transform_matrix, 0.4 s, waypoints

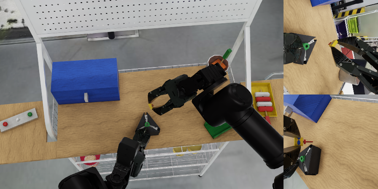R 532 -17 207, 8 55 -83, -86 -38 -34, 19. L 463 14 151, 77 -43 -47, -48 -88 1, 0. Camera 146 60 1100, 43 -5 -90, -11 -99 0
right matrix: 0.503 -0.861 0.079 0.532 -0.741 -0.382 0.553 -0.017 -0.446 -0.336 -0.830 0.207; gripper: 0.019
left matrix: 0.415 -0.484 0.770 0.463 -0.223 -0.875 -0.430 0.014 0.882 0.006 -0.471 0.151; gripper: 0.000

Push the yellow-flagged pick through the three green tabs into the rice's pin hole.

right matrix: 0.259 -0.956 0.136 0.516 -0.765 -0.118 0.633 -0.012 -0.589 -0.268 -0.762 0.212; gripper: 0.003
left matrix: 0.420 -0.486 0.766 0.463 -0.226 -0.874 -0.430 0.014 0.879 0.008 -0.477 0.149
